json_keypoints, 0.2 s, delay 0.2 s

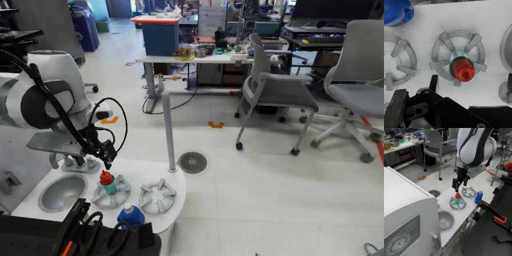R 546 2 170, -2 1 -100, 0 100 1, 88. Camera 194 -351 622, 79 11 -60, 14 -99 1
{"arm": {"points": [548.5, 1.5, 289.8, 545.3, -51.6, 169.5, 545.8, 56.0, 170.2]}}

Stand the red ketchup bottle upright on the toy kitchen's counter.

{"arm": {"points": [557.6, -1.1, 282.0, 556.8, -54.9, 161.9, 558.1, 52.7, 162.0]}}
